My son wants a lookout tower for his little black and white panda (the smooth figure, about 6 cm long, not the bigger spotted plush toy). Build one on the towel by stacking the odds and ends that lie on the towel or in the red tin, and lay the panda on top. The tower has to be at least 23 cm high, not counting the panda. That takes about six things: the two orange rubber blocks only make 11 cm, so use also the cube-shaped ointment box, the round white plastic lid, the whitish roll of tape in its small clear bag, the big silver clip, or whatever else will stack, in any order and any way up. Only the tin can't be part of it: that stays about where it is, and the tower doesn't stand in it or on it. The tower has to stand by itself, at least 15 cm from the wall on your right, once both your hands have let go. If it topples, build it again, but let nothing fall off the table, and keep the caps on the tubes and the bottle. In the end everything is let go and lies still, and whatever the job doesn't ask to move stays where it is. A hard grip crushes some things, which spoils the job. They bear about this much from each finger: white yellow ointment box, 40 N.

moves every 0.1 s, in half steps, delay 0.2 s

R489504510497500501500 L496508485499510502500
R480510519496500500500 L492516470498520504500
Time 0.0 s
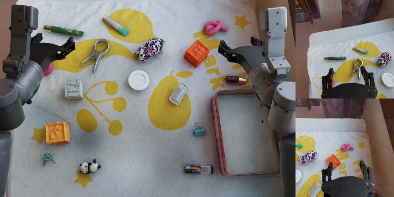C576 R562663329492560579599498511072e583650204 L448663332514558580599497485072e417651207

R463516533491500500500 L481522460497524507500
R451520544487500499500 L482526454495528506500
R455512541491500500500e479504561 L482522463496522505500e418436473
R457512540493500501500e492496560 L483522466497520507500e429436478
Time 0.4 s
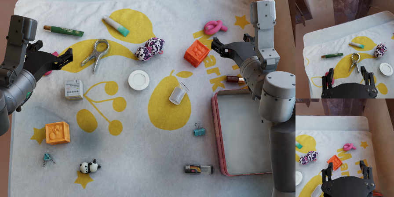C576 R556667335493566575599498511072e580652212 L447667324527560575594498467072e405644202

R456520543489500499500 L483524461497524507500
R450520547489498499500 L483526461495524506500
R452528542487498499500 L478528457495526506500
R453540535483498499500 L479530451495530506500
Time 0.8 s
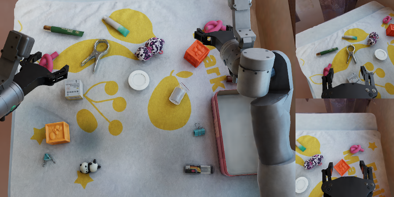C576 R547671343493571570599499511072e577651225 L444671317537563568588500452072e392631197

R469532525487498499500e501482551 L479526464497520507500
R486518511490484498500e546472539 L481526460497524507500
R499518502492472494500 L482528448495534506500
R512520499493468492500 L474536442494534508500
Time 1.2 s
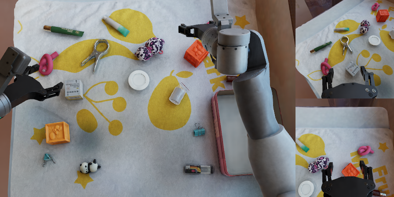C576 R539677347488578562599501517072e579646236 L442675308548565558576502435072e385620195

R507522494493466492500e594434535 L476536443494534508500
R516522494493468492500e590424535 L477536441494536508500
R518522491493468492500 L476534443494536508500
R521524488493468492500 L476534443494536508500
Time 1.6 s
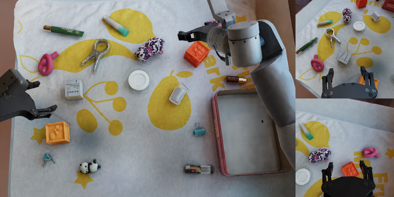C576 R539681346478581554593500538072e594637242 L439681297558569544558503419072e380611195

R520524485494470493500 L478532448494534508500
R519514493496482494500 L484520468496520505500
R512512492495484496500e524458515 L488518473497516503500
R509512491497482497500e521458516 L490518469497520503500
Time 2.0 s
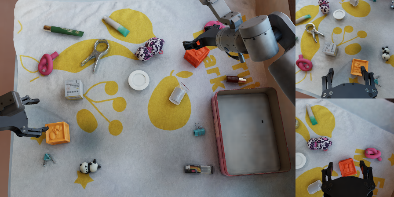C576 R542686343470585544582499558072e605624247 L435688286563574525535502406072e377604198

R517512492498486495500 L489518471496518505500
R510510492497488497500 L490514478498514504500
R508508497498492499500 L493508486499508502500
R507506499498494499500 L494506489499506502500
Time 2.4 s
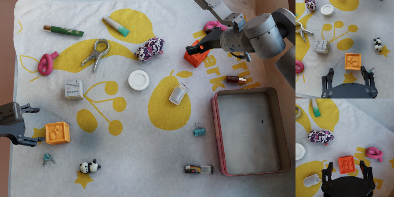C576 R543689340466586538574500567072e608618249 L433691280564575516523501403072e376602200

R506506496499494497500 L495506487499508502500
R506504496499494497500 L494508489499508502500
R506506496498494499500e506482507 L494508489499508502500
R507506499498494499500e505480509 L494506489499508502500
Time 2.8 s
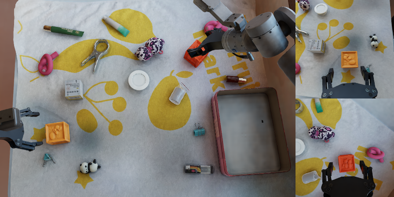C576 R543690340466587536571500570072e609616250 L432692278564576513519501402072e376601201

R508504497499494497500 L496506489499508502500
R504502500 L498504495
hold
hold
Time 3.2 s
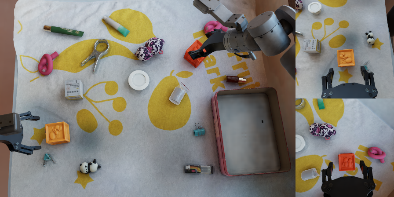C576 R544691339465587533568500573072e609614251 L432693275564577509513500401072e376600202

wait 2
L510512502
L522522506
L526528505
L527526508
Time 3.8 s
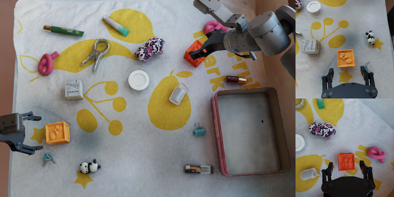C576 R544691339465588533568500573072e609614251 L434696276563577508513500401072e376602203

L525522507
L521518507
L514512504
L512510503
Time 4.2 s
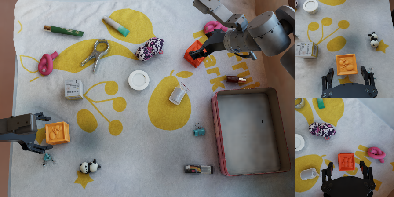C576 R544691339465588533568500573072e609614251 L438700277563577508513500401072e377607204

L510510502
L511510501
L510510502
L510510502
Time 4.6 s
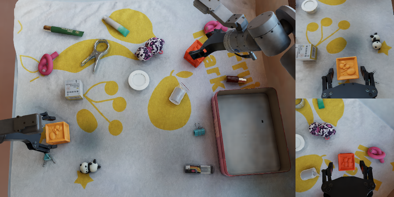C576 R544691339465588533568500573072e609614251 L440703277563577508513500401072e379611204

L508508502
L504506500498498499494
L502504501498498499494
L502500501500500500487
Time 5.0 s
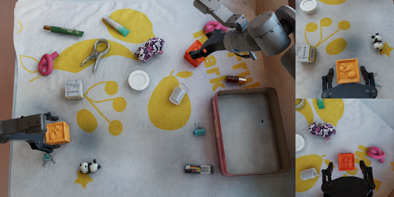C576 R544691339465588533568500573072e609614251 L441705277564577508513500401071e379613204

L502500501500500500487
L503500499500500500487
L503500499500500500487
L502500501500500500487
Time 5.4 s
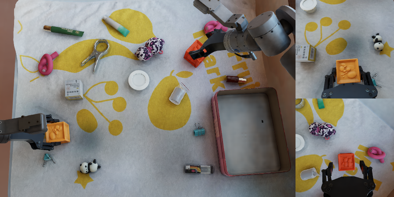C576 R544691339465588533568500573072e609614251 L441705277563577508513500401054e380614204

L502500501500500500487
L502500501501500498487
L500500500500500500487
L498500499500500500494
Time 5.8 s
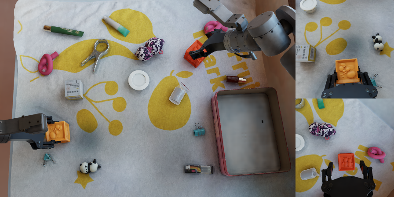C576 R544691339465588533568500573072e609614251 L442705277564577508513500401045e380614204

L500500500500500500494
L500500500500500500494
L500500500500500500504
L500482500500498500500
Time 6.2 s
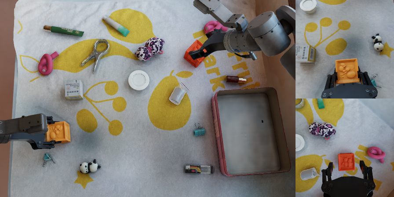C576 R544691339465588533568500573072e609614251 L442705277564577508513500401046e379612204

L500464500
L508444526502484501500
L517434550502468501500
L522446557500470500500
L524462557500476500500
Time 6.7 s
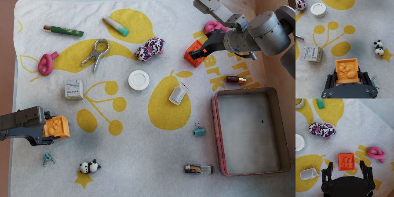C576 R544691339465588533568500573072e609614251 L443696281562577515524500403046e378609204

L530464564503478499500
L522476543503486499500
L522476543503486499500
L523474555501478498500
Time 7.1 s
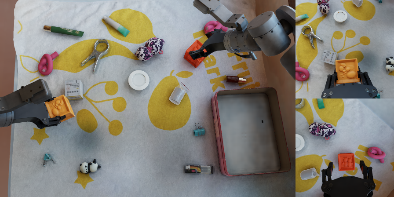C576 R544691339465588533568500573072e609614251 L447688294558577527542500409046e380614206

L529466566503476497500
L530476569503474499500
L532484570501474498500
L530488560502478496500
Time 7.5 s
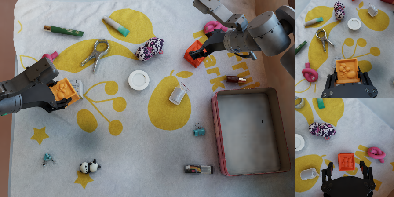C576 R544691339465588533568500573072e609614251 L451685306551578537558500419046e384622210

L526498563503476499500
L527510565501472498500
L528510555502476496500
L523518546501480498500
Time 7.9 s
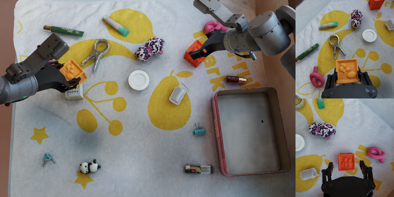C576 R544691339465588533568500573072e609614251 L456685319544577546573500431046e393634216

L519522540500482500500
L517520534500486500500
L513516528501488498500
L510514522501490498500
